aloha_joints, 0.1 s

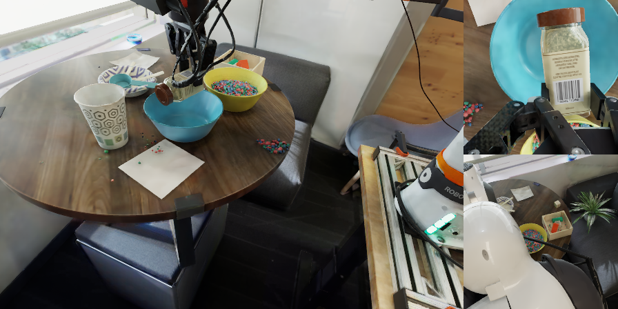R joints 11 13 -5 -107 -1 119 124, 606 63 127, -2 -1 -100, 88 -47 -1, 46. Camera 372 517 365, 19 -72 -67, -93 -34 10
[0.191, 0.225, -0.084, -1.861, -0.015, 2.072, 2.162, 0.51]

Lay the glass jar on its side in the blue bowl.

[0.175, 0.207, -0.084, -1.899, -0.007, 2.111, 2.145, 0.10]
